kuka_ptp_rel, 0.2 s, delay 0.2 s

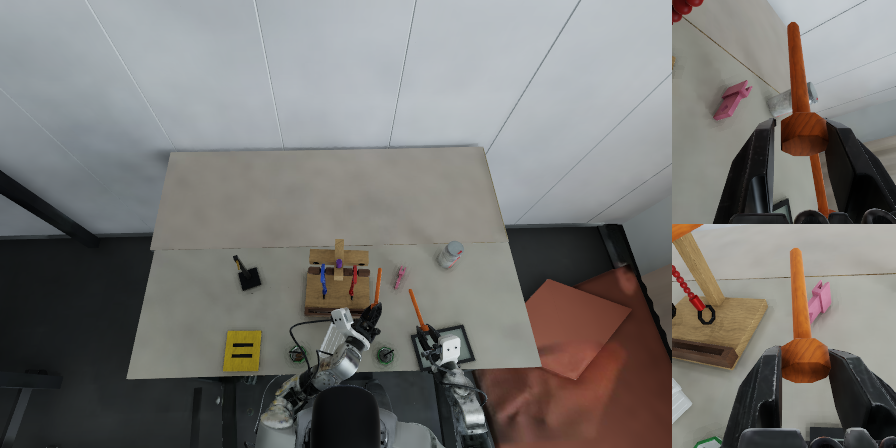R joints 30 -56 -27 -37 70 19 7, 250 -213 128, 89 34 -32, 29 -94 -17, 23. L joints -33 2 -43 -28 -72 -1 62, 296 -81 175, 85 -48 -23, -7 -53 84, 23. Camera 78 22 1104, 44 1 -90, 3 -100 1

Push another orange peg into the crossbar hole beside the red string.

R: GRIP(10.3)
L: PTP_REL {A1 0.29, A2 0.22, A3 0.15, A4 -0.95, A5 0.28, A6 0.01, A7 0.87}
L: GRIP(10.9)
